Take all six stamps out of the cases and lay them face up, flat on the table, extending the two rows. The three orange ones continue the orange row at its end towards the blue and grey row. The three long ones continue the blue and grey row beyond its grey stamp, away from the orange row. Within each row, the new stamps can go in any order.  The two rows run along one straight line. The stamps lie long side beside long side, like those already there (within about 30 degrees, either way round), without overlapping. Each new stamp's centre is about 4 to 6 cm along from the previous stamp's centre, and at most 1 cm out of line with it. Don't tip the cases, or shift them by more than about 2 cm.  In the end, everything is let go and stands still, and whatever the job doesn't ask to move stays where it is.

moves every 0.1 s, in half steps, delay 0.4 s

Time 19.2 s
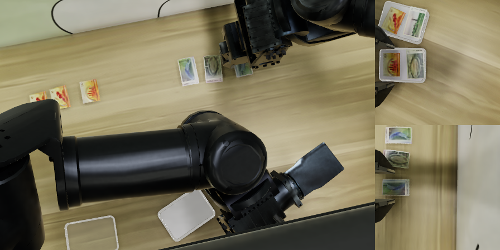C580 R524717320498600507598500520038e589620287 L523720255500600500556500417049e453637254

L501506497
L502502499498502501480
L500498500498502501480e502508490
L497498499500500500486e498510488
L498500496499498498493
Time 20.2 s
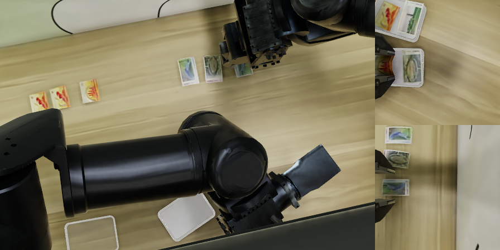C580 R524717320498600507598500520038e589620287 L523724255500600500556500417030e454639252

L497486513
L498496505
L498496505
L499498503
hold
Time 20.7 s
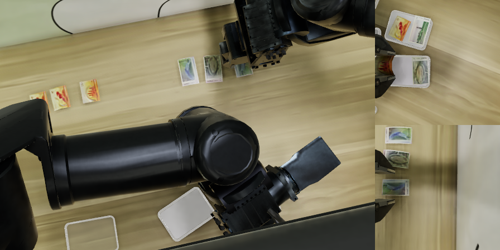C580 R524717320498600507598500520038e589620287 L521716256500600500556499417029e450637253

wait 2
L480500506
L461500511500502500500
R510498481500498500500 L445500520500504500500
R522496464 L440498524500506500500
R531498448499496498500 L440498531501508502500
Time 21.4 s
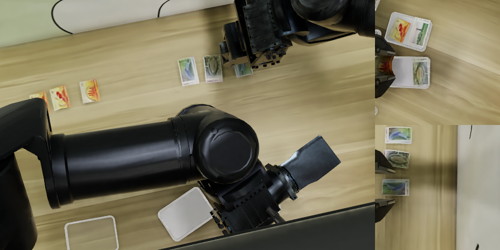C580 R524717320498600507598500520038e590620286 L520715257501600500555500417029e449637254

R533498438497494499500 L441498535501508502500e461464520
R530498432497492499500 L445498537500510500500e464456526
R529500431499490498500 L442498544503512501500
R523502427497488499500 L444498545501512502500
R520502425496488497500 L447498545501512502500
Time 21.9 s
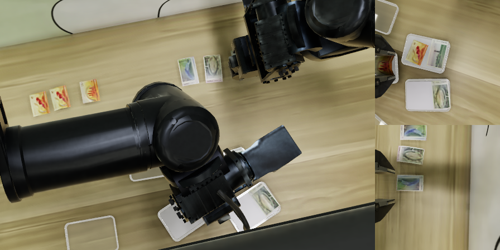C580 R528716314498600507598500522038e595620284 L507716261500600500551500414029e440634254

R515504425496486497500e527514470 L451498548501514502500e476446528
R510506423497486499500e523518470 L453498549500514500500e480438531
R505506423496486500500 L451496557503514501500
R501506423497486499500 L450498555502514504500
R498508431497486499500 L457498556501514502500
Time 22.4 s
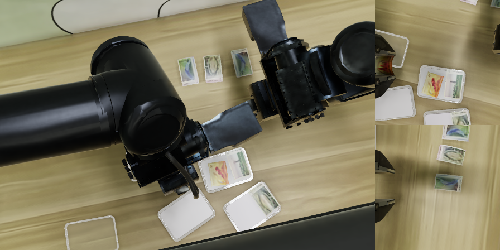C580 R534715296499600505595500532038e606620279 L493716273501600499541499409029e432624259

R496508432495484498500 L458498558501512502500
R496506448496484497500 L459498560501510502500
R491506457497484499500 L459500560501510502500
R493504465497486499500 L464504561503508501500
R494504467497488499500 L466508560501506502500
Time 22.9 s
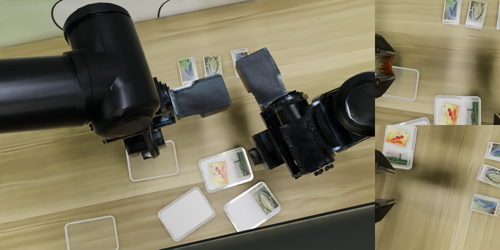C580 R535716279499600503590500543038e609623274 L482715286501600499529499404029e428611265

R492504471498488501500 L468516555
R494504471497488499500 L471524553501502502500e513514500
R492504472499490498500 L479530538e512524498
R492504475500492500500e493516490 L490536521
R492504475e496514488 L497534511
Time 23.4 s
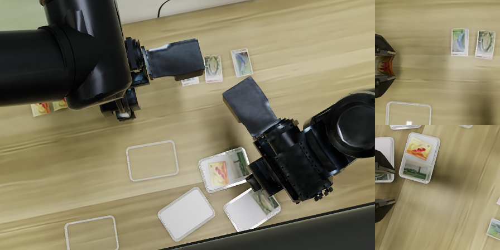C580 R533717271499600501585500553038e608625274 L474716300501600499522499402029e429605268

R493504479498498501500 L496530505
R493502481 L499520498500500500520
R495502482 L501510497500500500520
R496502484 L501492497500500500513
R497502490 L502482499
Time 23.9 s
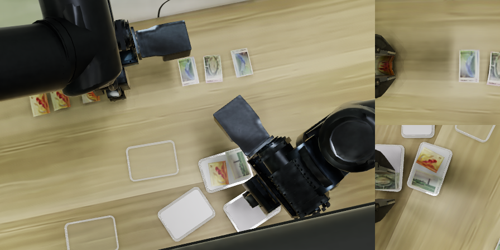C580 R532718265500600500581500559038e606627273 L469723310500600500521500402029e432609268

R498502492 L501478502e487496496
R498502492 L501480502e487500496
R498502492 L503486496
R498502492 L503486496
R499502494 L500484500
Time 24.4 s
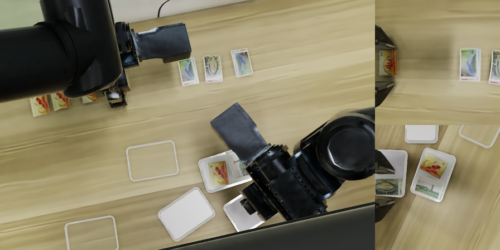C580 R531719263499600500581501559038e606628272 L469723309500600500521500402048e432609268

R499500494 L501484502
R497500495 L501490502
R497500495 L502496499
hold
hold
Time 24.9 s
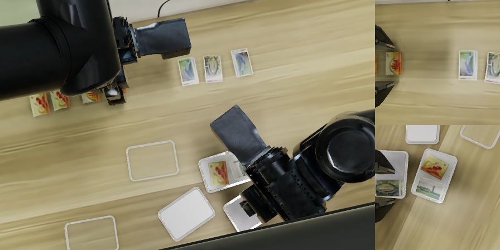C580 R531719262499600500581501559038e606629272 L469719309500600500521500402048e430608267

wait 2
R507514496
R515526494
R515526494
R508520498
R503514501
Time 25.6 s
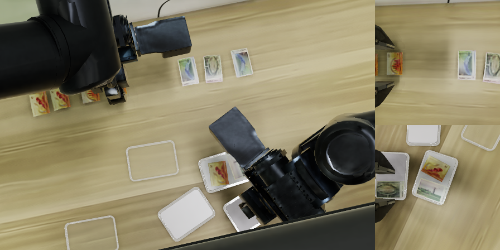C580 R530719261499600500581501559038e605629272 L469718309500600500521500402048e430607267

R502510499
R500504500499500498486
R500500500499500498486
R503500501502500499491
R504502503
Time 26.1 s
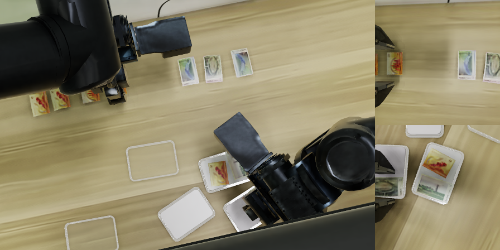C580 R532724261499600500580501559038e605630270 L469718309500600500521500402048e430607267

R504492500
R503482501
R500458513500500500506
R498438526
R498458526
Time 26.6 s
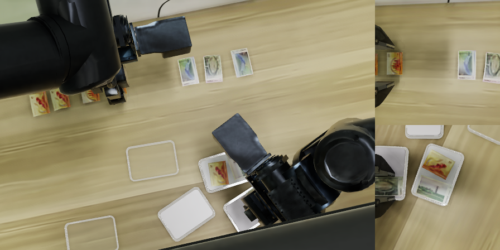C580 R532724260500600500580500559029e605630271 L469718309500600500521500402048e430607267

R496484513
R499496503
R496498502
R496498502
R496498502
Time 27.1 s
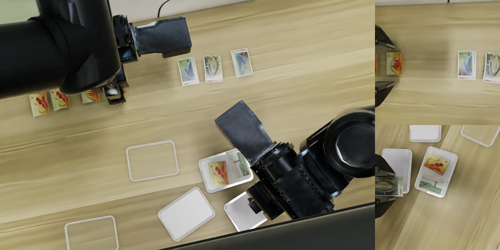C580 R533715263500600500580500559029e607626272 L469718309500600500521500402048e430607267

R496498502
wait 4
R502500521500502500500
R504500543500506500500
R505500567503510501500
R506500573503512501500
R508500577503516501500
R508500577504518500500
R510500576504522500500 L514498488
R507500575503522501500 L528496476
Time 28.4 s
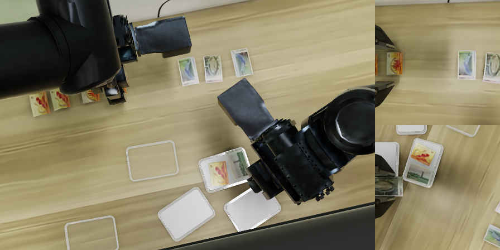C580 R533715272499600500583500556029e607625274 L469718309500600500521500402048e430607267

R507500575503522501500 L546496463499504498500
R505500574505522502500e494504501 L554496456
R505500574505520502500e491506500 L556498455e512528492
R506502569503520501500 L556498455499504498500e513534491
R505504570501518502500 L558502452
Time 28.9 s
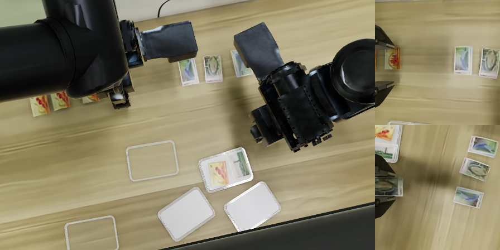C580 R534715290499600503591500541029e607622277 L472717306499600500521500402048e430608267

R504504572503514501500 L557502453499504498500
R505512570502510499500 L557502453
R504522565501506502500 L557502453499506498500
R504528552 L557504453499506498500
R506532537 L555506454
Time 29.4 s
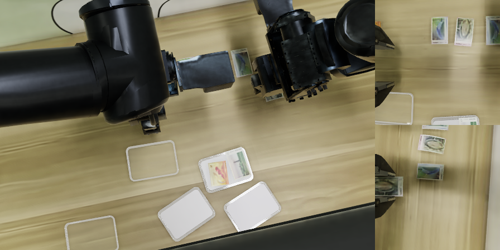C580 R536716309498600506597500525029e604622279 L485716296500600500519500402048e433614266

R502532517 L557508453499504498500
R502530508 L557508453
R503520501499500498514 L553508455e538520496
R503510496499500498510 L545508461e534512500
R503506496499500498506 L532508475500502500500
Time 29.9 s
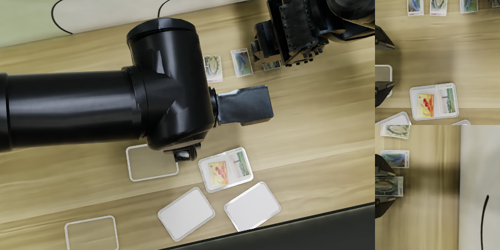C580 R536721322497600507598501521029e596622283 L497717285499600501516501401048e440621265

R504494495 L525508478
R504484495 L521506480
R503480501 L517506485
R504482503 L514506488e515492508
R503484501e510502493 L512504489e514486511
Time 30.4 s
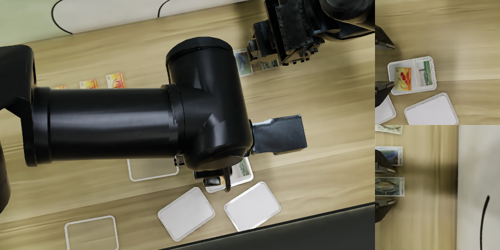C580 R536724323498600507598500521038e594623283 L508718276500600500514500401048e448625264

R503486501e510504493 L506502499
R502488499 L509504495
R504488498 L511504490
R504492498 L507504492
L504502495e507492505
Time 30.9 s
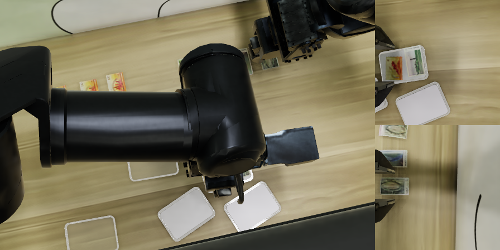C580 R536719323499600507598500521038e596622283 L512719272500600500514500401048e451625264

Le505490506
L498502505
L502502504
hold
hold
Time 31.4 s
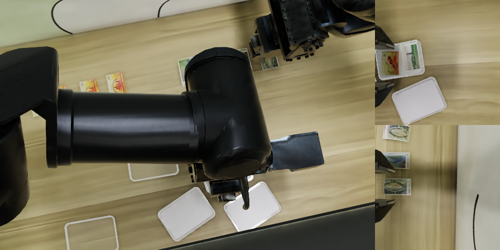C580 R536717322499600507598500521038e597622282 L513719271500600499514499401048e452626264

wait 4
L495512498
L492524497
L490526498
L495522498
L497512499
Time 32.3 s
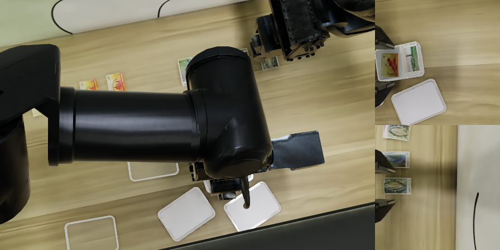C580 R537717322499600506598500521038e597622282 L513720271500600500514500401048e453625264

L499506498
L500502500500500500480
L500500500500500500480
L499500498500500500486
L498500496498500501492
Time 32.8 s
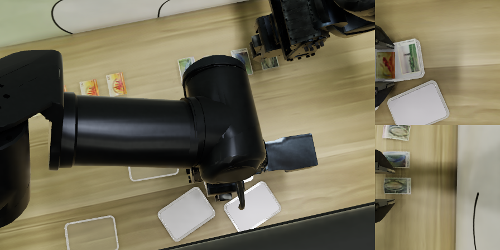C580 R537717322499600506598500521038e597622282 L512725271500600500514500401048e453626264

L495492496
L495484496
L492460511
L487440523e479460524
L491458522e485466519
